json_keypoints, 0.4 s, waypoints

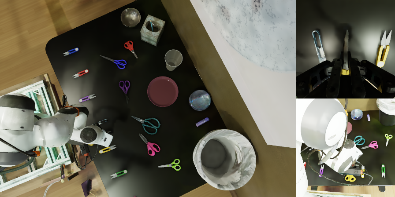R 283 -159 36, -4 1 -100, -5 -100 -1, 12. Camera 559 -240 1414, 4 12 -99, 93 -37 -1
{"arm": {"points": [288.3, -160.6, 156.3, 283.9, -142.9, 36.6, 282.3, -174.9, 36.2]}}

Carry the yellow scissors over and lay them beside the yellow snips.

{"arm": {"points": [304.8, -166.5, 143.1, 305.7, -156.5, 23.1, 305.7, -176.6, 23.1]}}
